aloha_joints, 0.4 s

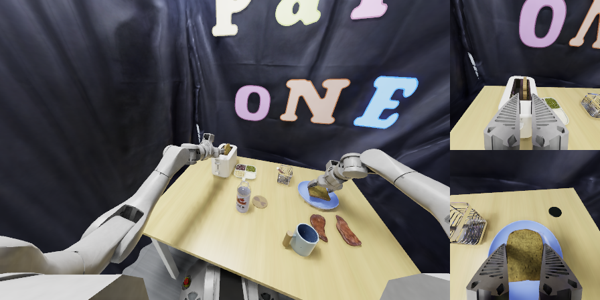R joints -48 -62 -18 -78 96 -55 -38, 448 -545 65, 46 -19 -87, -39 -92 -1, 96. L joints 42 18 21 -97 -37 50 7, 626 52 233, 83 -37 -42, -37 -93 9, 30. Base. Camera -119 25 660, 87 0 -50, 0 -100 0
[0.736, 0.318, 0.361, -1.687, -0.642, 0.881, 0.119, 0.25, -0.830, -1.077, -0.314, -1.368, 1.677, -0.963, -0.671, 0.80, 0.000, 0.000, 0.000]

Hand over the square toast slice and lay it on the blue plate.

[0.736, 0.318, 0.361, -1.687, -0.642, 0.881, 0.119, 0.26, -0.858, -1.062, -0.327, -1.364, 1.635, -0.904, -0.645, 0.78, 0.000, 0.000, 0.000]
